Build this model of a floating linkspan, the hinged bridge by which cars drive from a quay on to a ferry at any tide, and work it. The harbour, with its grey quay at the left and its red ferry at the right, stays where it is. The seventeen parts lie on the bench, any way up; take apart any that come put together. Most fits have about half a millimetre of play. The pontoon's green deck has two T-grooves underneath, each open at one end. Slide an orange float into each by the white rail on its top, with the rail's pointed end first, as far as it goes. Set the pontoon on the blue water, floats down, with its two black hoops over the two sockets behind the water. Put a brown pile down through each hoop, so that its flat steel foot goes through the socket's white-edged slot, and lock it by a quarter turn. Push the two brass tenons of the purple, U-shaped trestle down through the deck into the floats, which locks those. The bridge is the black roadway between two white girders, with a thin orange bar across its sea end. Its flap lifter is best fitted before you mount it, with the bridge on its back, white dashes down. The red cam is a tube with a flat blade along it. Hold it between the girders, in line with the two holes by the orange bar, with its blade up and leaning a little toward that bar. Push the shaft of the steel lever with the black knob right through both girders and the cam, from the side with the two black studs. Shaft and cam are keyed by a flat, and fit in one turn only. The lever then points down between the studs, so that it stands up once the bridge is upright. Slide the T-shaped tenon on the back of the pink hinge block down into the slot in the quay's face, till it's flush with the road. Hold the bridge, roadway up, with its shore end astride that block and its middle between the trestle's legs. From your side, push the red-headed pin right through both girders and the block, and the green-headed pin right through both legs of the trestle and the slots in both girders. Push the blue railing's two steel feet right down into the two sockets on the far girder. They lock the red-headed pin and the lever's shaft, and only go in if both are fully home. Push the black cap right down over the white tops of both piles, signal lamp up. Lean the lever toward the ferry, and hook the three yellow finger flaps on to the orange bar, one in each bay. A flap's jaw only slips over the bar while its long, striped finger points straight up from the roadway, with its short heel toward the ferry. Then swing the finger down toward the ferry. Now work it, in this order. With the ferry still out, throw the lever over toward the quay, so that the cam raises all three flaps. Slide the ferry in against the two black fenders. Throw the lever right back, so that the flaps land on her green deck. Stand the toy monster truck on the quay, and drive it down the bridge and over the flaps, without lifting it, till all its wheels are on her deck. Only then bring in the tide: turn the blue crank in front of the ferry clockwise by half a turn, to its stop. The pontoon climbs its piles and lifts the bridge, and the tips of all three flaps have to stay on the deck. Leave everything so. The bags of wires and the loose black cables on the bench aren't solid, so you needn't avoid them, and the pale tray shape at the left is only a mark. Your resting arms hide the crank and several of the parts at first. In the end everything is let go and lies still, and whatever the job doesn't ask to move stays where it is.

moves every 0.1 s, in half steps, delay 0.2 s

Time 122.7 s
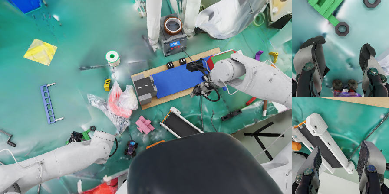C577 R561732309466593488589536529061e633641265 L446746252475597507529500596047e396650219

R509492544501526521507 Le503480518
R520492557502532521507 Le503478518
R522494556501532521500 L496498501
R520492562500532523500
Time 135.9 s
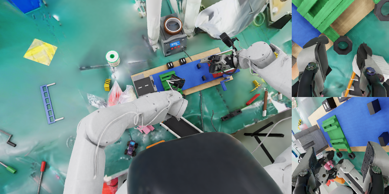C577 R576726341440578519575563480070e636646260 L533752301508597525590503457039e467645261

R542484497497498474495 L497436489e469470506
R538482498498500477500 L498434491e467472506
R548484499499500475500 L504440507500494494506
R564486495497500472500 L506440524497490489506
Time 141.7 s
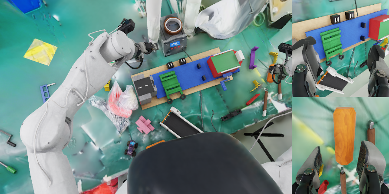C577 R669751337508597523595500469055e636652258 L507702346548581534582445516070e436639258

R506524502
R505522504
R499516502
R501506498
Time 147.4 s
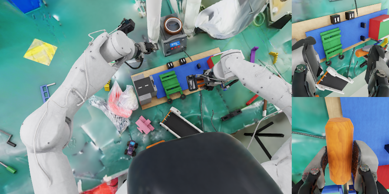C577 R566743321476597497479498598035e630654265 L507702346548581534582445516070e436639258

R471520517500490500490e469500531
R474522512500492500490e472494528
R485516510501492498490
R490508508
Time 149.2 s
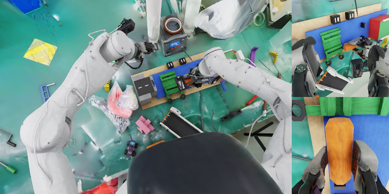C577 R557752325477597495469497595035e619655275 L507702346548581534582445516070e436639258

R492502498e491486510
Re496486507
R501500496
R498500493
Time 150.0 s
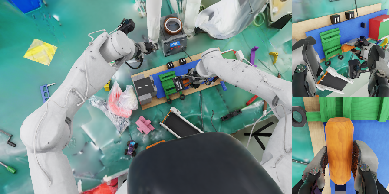C577 R555752325477597495470498595035e618653277 L507702346548581534582445516070e436639258

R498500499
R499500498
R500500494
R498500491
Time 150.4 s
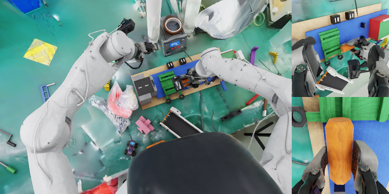C577 R554752325477597495470498595035e616651278 L507702346548581534582445516070e436639258

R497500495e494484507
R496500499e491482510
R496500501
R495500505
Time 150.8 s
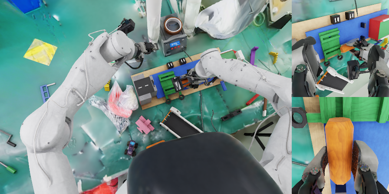C577 R554752324477597495470498595035e616650278 L507702346548581534582445516070e436639258

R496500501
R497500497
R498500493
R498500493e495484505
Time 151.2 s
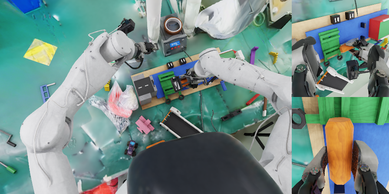C577 R553752324477597495470498595035e615648280 L507702346548581534582445516070e436639258

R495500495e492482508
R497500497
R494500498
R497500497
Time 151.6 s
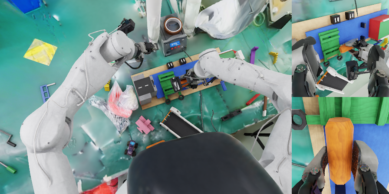C577 R553752324477597495470498595035e614647280 L507702346548581534582445516070e436639258

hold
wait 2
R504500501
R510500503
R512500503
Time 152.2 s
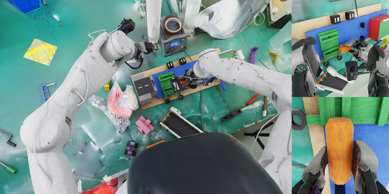C577 R552752324477597495470498595035e614646280 L507702346548581534582445516070e436639258

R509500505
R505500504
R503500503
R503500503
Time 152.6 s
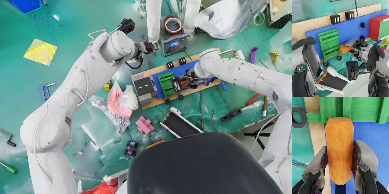C577 R553752324477597494469498595035e614646280 L507702346548581534582445516070e436639258

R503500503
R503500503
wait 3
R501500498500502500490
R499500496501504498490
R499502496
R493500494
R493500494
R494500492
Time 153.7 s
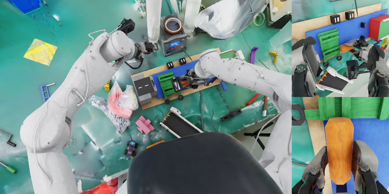C577 R554752324478597495471498596035e615646280 L507702346548581534582445516070e436639258

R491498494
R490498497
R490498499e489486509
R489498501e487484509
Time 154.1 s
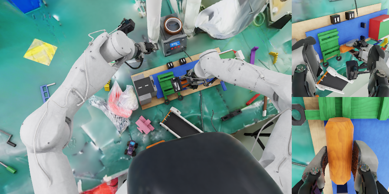C577 R554752323478597495471498596035e614646280 L507702346548581534582445516070e436639258

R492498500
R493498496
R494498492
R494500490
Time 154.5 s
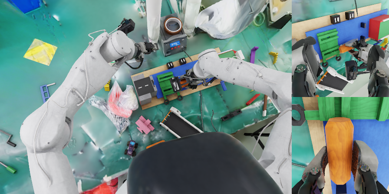C577 R553752324478597495471498596035e613644281 L507702346548581534582445516070e436639258

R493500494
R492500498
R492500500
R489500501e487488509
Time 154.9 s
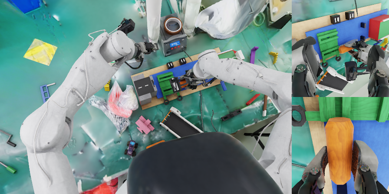C577 R552752323478597495471498596035e613644281 L507702346548581534582445516070e436639258

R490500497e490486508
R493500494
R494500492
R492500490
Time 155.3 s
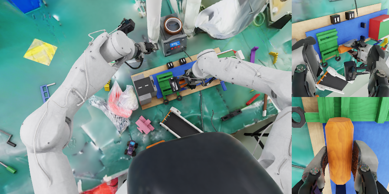C577 R551752323478597496471498596035e612643282 L507702346548581534582445516070e436639258

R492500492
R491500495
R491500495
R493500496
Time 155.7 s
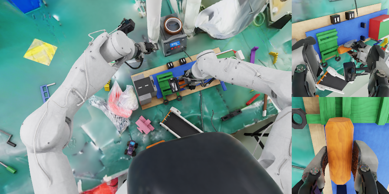C577 R551752323478597495471498596035e611643282 L507702346548581534582445516070e436639258

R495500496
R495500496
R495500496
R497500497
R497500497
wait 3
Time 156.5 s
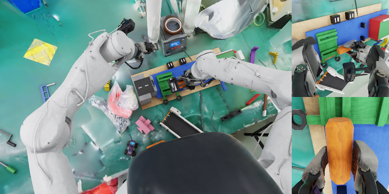C577 R550752322478597495471498596035e611643282 L507702346548581534582445516070e436639258

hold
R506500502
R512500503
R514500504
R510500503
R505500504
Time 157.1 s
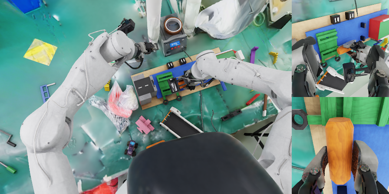C577 R550752322477597495471498596035e611643282 L507702346548581534582445516070e436639258

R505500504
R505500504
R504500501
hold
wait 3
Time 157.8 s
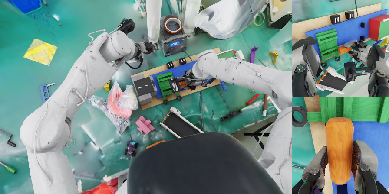C577 R551752323478597495471498596035e612643282 L507702346548581534582445516070e436639258

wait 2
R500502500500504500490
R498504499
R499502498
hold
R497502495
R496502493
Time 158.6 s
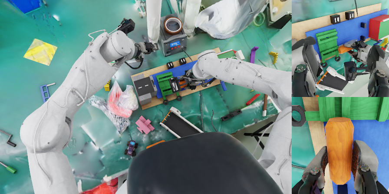C577 R551752323478597496473498596035e612643282 L507702346548581534582445516070e436639258

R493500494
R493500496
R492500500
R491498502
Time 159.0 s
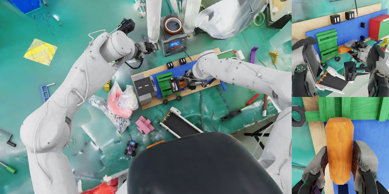C577 R551752323478597496473498596035e612643282 L507702346548581534582445516070e436639258

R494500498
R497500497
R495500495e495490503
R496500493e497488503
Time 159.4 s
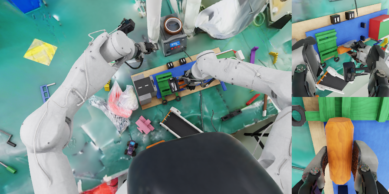C577 R550752323478597496473498596035e611642282 L507702346548581534582445516070e436639258

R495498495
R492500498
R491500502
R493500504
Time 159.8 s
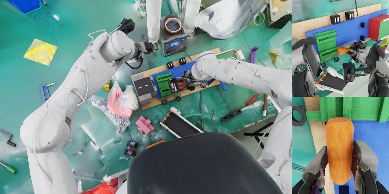C577 R550752322478597496473498596035e611641283 L507702346548581534582445516070e436639258

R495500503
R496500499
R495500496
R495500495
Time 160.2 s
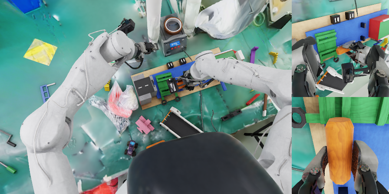C577 R549752322478597495473498596035e610641283 L507702346548581534582445516070e436639258

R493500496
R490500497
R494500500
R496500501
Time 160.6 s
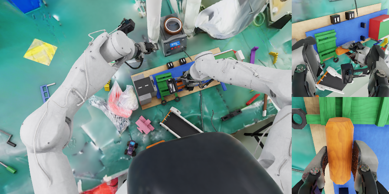C577 R548752321478597496473498596035e610641283 L507702346548581534582445516070e436639258

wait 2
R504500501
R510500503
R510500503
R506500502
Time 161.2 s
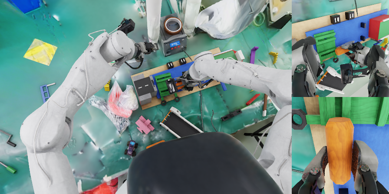C577 R548752321478597495473498596035e610641283 L507702346548581534582445516070e436639258

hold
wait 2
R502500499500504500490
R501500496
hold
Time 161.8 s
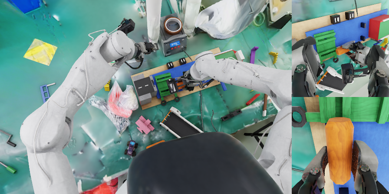C577 R549752322477597496474498596035e610641283 L507702346548581534582445516070e436639258

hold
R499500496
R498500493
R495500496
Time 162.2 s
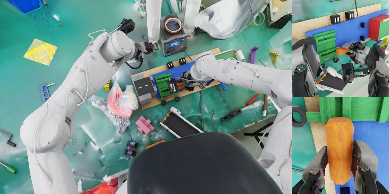C577 R549752321477597496474498597035e611641283 L507702346548581534582445516070e436639258

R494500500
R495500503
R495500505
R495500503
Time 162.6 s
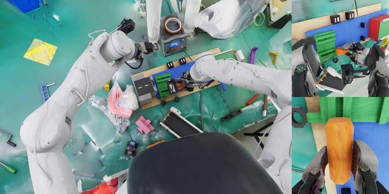C577 R548752321477597496474498597035e611641283 L507702346548581534582445516070e436639258

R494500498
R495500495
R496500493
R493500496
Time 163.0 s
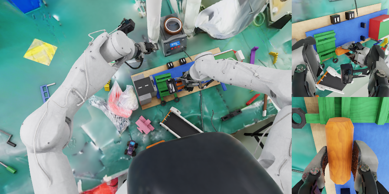C577 R548752321478597496475498597035e610641283 L507702346548581534582445516070e436639258

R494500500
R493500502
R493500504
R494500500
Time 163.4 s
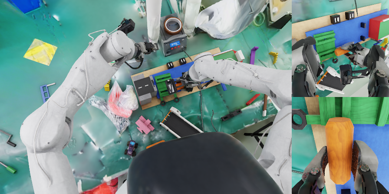C577 R547752321478597496474498597035e610641283 L507702346548581534582445516070e436639258

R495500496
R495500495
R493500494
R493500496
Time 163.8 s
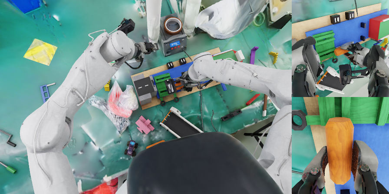C577 R547752321478597496474498597035e610641283 L507702346548581534582445516070e436639258

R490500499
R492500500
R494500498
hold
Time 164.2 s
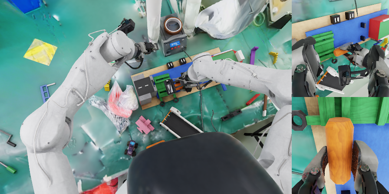C577 R546752320478597496474498597035e609641283 L507702346548581534582445516070e436639258

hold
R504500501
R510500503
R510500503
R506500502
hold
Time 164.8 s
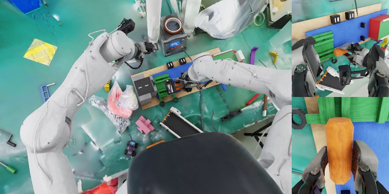C577 R547752320478597496474498597035e610641283 L507702346548581534582445516070e436639258

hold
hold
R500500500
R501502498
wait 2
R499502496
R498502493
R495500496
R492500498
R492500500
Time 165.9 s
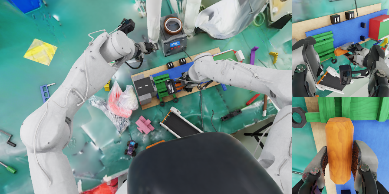C577 R547752320477597496475498597035e610641283 L507702346548581534582445516070e436639258

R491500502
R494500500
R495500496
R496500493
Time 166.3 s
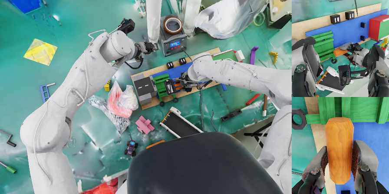C577 R546752320478597496474498597035e609641283 L507702346548581534582445516070e436639258

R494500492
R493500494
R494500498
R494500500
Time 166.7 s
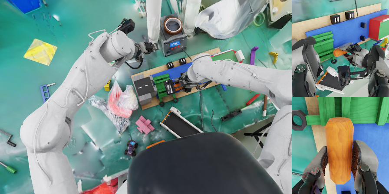C577 R546752320478597496475498597035e609641283 L507702346548581534582445516070e436639258

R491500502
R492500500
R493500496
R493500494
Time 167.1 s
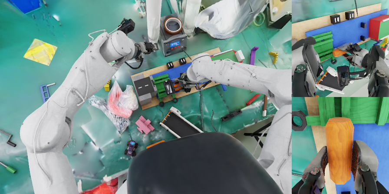C577 R545752320478597496474498597035e609641284 L507702346548581534582445516070e436639258

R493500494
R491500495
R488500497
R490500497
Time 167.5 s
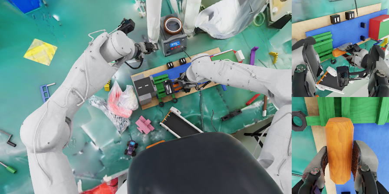C577 R545752320478597496475498597035e609642284 L507702346548581534582445516070e436639258

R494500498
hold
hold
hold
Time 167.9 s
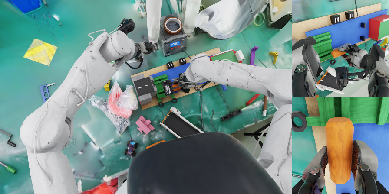C577 R544752319478597496474498597035e608642284 L507702346548581534582445516070e436639258

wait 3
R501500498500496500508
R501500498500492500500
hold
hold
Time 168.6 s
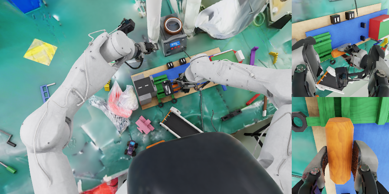C577 R543752319478597496473498596035e608642284 L507702346548581534582445516070e436639258

R499500498
R497500497
R494500498
R492500498
R490500497
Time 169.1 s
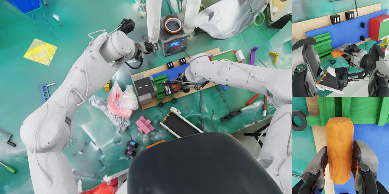C577 R543752319478597496471498596035e608642284 L507702346548581534582445516070e436639258

R491500495
R491500495
R490498497
R492498498
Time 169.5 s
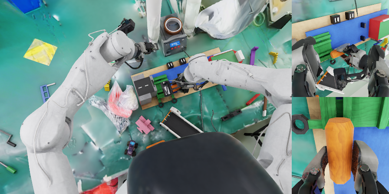C577 R542752319478597495471498596035e607642285 L507702346548581534582445516070e436639258

hold
hold
hold
R490500499
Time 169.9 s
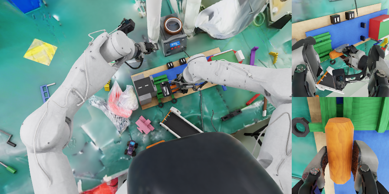C577 R541752318478597495471498596035e606642285 L507702346548581534582445516070e436639258

R483500495502502499500
R485500496
R487500494
R487500494501498498500
R483500493
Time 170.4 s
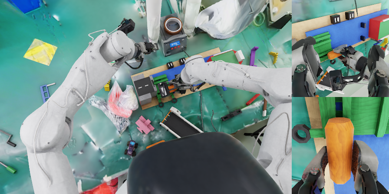C577 R539752318479598496472498596035e605642285 L507702346548581534582445516070e436639258

R487500494
R490500497
R490500497
R494500498
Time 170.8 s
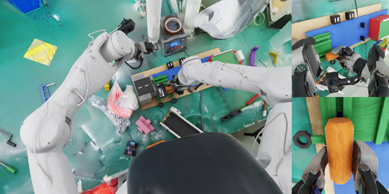C577 R536752317479598496471498596035e603642286 L507702346548581534582445516070e436639258

hold
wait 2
R490500497
R483500495
R483500495
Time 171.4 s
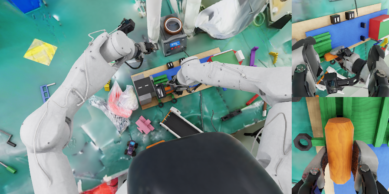C577 R535752317480598496471498596035e602642286 L507702346548581534582445516070e436639258

R486502496501500498500
R486502496
R485500496
R490500497
